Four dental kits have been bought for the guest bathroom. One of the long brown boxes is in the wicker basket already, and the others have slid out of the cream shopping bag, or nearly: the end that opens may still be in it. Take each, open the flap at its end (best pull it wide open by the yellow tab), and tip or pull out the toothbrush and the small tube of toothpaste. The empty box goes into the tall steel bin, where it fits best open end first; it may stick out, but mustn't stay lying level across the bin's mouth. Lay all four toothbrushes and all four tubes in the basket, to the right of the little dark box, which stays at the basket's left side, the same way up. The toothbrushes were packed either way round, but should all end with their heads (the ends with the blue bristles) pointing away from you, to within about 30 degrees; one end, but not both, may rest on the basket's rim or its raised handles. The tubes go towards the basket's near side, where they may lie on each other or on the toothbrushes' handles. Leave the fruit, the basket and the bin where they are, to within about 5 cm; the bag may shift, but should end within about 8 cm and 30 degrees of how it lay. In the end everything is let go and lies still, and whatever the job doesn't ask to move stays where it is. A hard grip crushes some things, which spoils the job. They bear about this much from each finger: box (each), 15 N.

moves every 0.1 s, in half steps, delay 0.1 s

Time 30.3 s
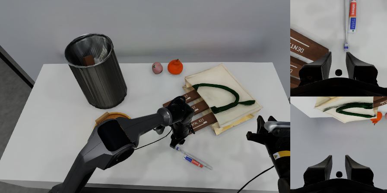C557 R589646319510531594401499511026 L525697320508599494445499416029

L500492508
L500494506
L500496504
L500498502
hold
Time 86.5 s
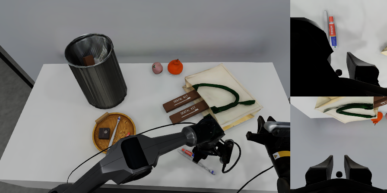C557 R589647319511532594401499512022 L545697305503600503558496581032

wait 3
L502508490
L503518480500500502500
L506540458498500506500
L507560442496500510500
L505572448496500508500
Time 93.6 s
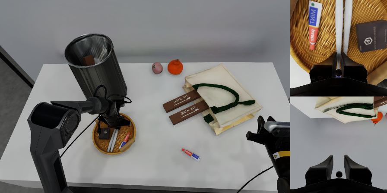C557 R589647319511532594401499512023 L455708340501600505402500522009

L500482498498500500505
L500464498
L514434493500512500500
L530408491502524500500
L569418479500552500505
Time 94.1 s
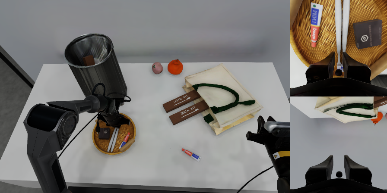C557 R589647319511532594401499512023 L455702340500600504403499524015

L600440467498576502505
L620468458496592502507
L628486454494598502505
L630498452494600502506
L628508448494602504500
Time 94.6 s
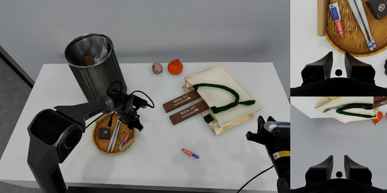C557 R589647319511532594401499512023 L476693335501600503430498572025

L625506446496602504505
L625502444496602504500
L625496444498600502506
L623492442498600502505
L619496442498598502506
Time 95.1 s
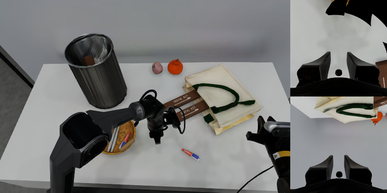C557 R589647319511532594401499512023 L502694325499600502495498600034

L615502442498598502500
L590512450498578502500
L564518459498560502500
L533512474496532502500
L513506483496516502500
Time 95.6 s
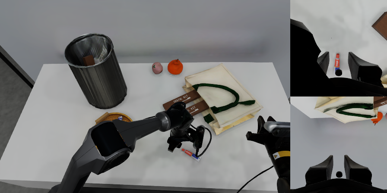C557 R589647319511532594401499512023 L522696316499600502550498587038

L504500490496506500500
L502498490
L502498490
L502498490
L502498492
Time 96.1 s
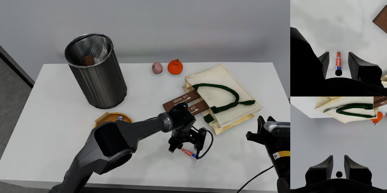C557 R589647319511532594401499512023 L523697316499600501553499585038

L502498494
L502498496
hold
hold
hold
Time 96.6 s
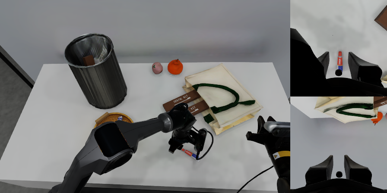C557 R589647319511532594401499512023 L523697315499600500554500584038

hold
L514508493
L525516487
L549536474
L564552463
L558564465
L545568472
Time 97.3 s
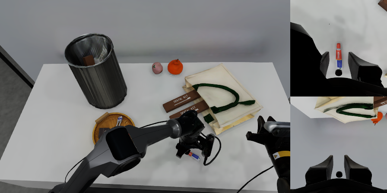C557 R589647319511532594401499512023 L531702310500600501555500583038

L523560487
L510552500
L506532506
L506516506
L504506506
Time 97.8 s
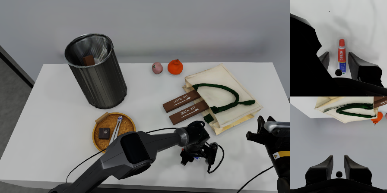C557 R589647319511532594401499512023 L534712307497600500555502583038

L504504506
L504504506
L504504506
L502502506502496498471
L500502504500498500471
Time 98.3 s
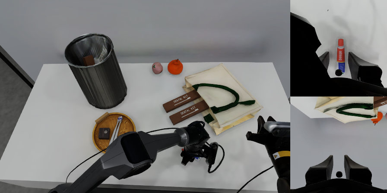C557 R589647319511532594401499512023 L535712307498600500554501584032

L498502502500498500485
L498502502500500500494
L498502502500500500494
L498502500500500500494
L498502500500500500504
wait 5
L498482498
L496464498
L486428501500492500500
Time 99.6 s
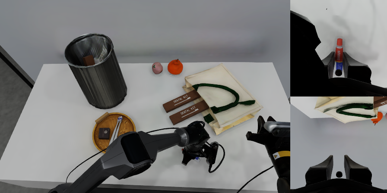C557 R589647319511532594401499512023 L535712307499600500554500584016

L480392505500484498500
L443390513498454498500
L409404523496428498500
L377448528494408500500
L369480532494400502500
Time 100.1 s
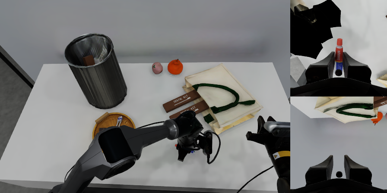C557 R589647319511532594401499512023 L525695309499600499530501595016

L368498535496398500500
L368502535498398500500
L368496537500400498500
L368490537500400498500
L366484537502400496500
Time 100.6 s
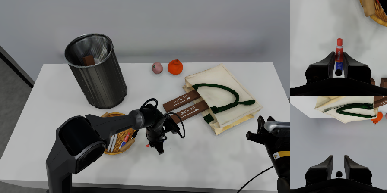C557 R589647319511532594401499512023 L495696316498600495459504591016

L366480535502400496500
L367490533504400496500
L369500528504400498500
L399528523504420498500
L427548520502442500500
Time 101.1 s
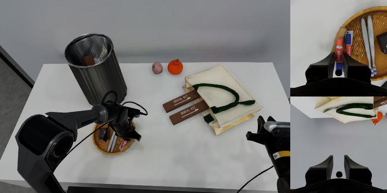C557 R589647319511532594401499512023 L467696322502600495409504541016

L463556514504470500500
L482560509502488500500
L494548504
L498534504
L498518502
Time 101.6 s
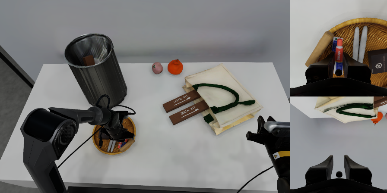C557 R589647319511532594401499512023 L460706323503600497403504523016

L498508502
L496504500
L496502500
L496502500
L496502500
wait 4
